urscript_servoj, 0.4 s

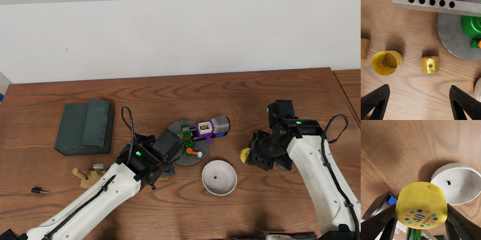R joints -5 83 66 -66 -12 109, 271 -241 160, 13 19 -97, -91 41 -4, 53. L joints -42 88 70 -62 -13 -55, 249 72 158, 28 5 -96, 23 -97 2, 71. Camera 55 -3 819, 48 -3 -88, -6 -100 -1
servoj([-0.0907, 1.4441, 1.1539, -1.1575, -0.2043, 1.9044]) # right
rq_move(105) # right
servoj([-0.7412, 1.5347, 1.2146, -1.0756, -0.2243, -0.9604]) # left
rq_move(56) # left

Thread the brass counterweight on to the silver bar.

rq_move(134) # right
servoj([-0.8323, 1.6811, 1.1676, -0.9658, -0.2369, -1.1590]) # left
